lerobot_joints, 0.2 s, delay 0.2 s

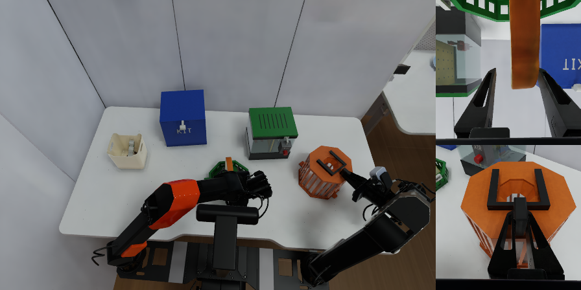R joints -51 98 -55 44 75 -87, 274 -406 149, 75 61 -26, 63 -78 0, 12. L joints -70 125 -110 54 52 113, 279 -18 125, 80 11 -59, -14 99 0, 45. Camera -150 5 933, 55 3 -84, 6 -100 0
{"right_j1.pos": -51.1, "right_j2.pos": 98.5, "right_j3.pos": -55.3, "right_j4.pos": 43.5, "right_j5.pos": 75.2, "right_j6.pos": -86.9, "right_grip.pos": 13, "left_j1.pos": -69.8, "left_j2.pos": 125.3, "left_j3.pos": -109.9, "left_j4.pos": 54.4, "left_j5.pos": 52.4, "left_j6.pos": 112.8, "left_grip.pos": 48}

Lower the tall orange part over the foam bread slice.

{"right_j1.pos": -51.1, "right_j2.pos": 98.5, "right_j3.pos": -55.3, "right_j4.pos": 43.5, "right_j5.pos": 75.2, "right_j6.pos": -86.9, "right_grip.pos": 0, "left_j1.pos": -72.8, "left_j2.pos": 123.1, "left_j3.pos": -108.2, "left_j4.pos": 52.6, "left_j5.pos": 60.7, "left_j6.pos": 112.2, "left_grip.pos": 48}
